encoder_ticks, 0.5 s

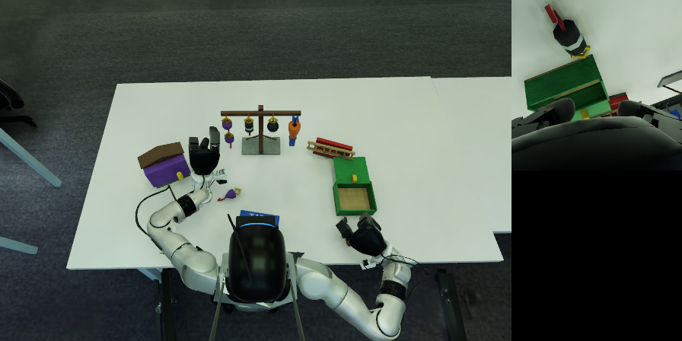R joints 60 -61 -46 -10 -78 -31 -77, 173 -290 109, 71 9 -69, 18 93 31, 42, tips -30 62 129, -31 112 124, -56 44 53. L joints -60 55 -72 -5 24 60 61, 413 142 238, 99 -9 -15, 9 -48 87, 47, tips 27 55 123, 31 114 125, 53 41 49. Camera -126 -10 995, 48 1 -88, 0 -100 -2
2731,1349,1523,1933,1159,1697,1171,42,-30,62,129,-31,112,124,-56,44,53,1368,2673,1230,1988,2325,2729,2747,47,27,55,123,31,114,125,53,41,49

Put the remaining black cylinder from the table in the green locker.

2754,1312,1525,1912,923,1719,1109,45,-30,62,129,-31,112,124,-56,44,53,1368,2673,1230,1988,2325,2729,2747,45,27,54,123,31,114,125,53,41,49
